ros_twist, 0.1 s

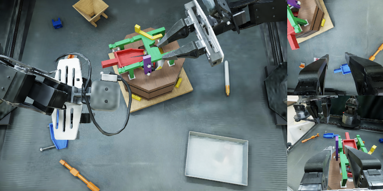R 34 -51 225, -33 92 -21, 94 34 0, 25. L -85 114 191, 15 -30 -94, -99 0 -16, 34. Camera -247 -8 722, 33 1 -94, 0 -100 0

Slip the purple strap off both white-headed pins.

right_twist: {linear: {x: 0.000, y: 0.000, z: 0.000}, angular: {x: 0.00, y: 0.00, z: 0.00}}
right_gripper: {position: 0.026}
left_twist: {linear: {x: 0.131, y: -0.013, z: 0.069}, angular: {x: -0.23, y: 0.14, z: 0.43}}
left_gripper: {position: 0.034}
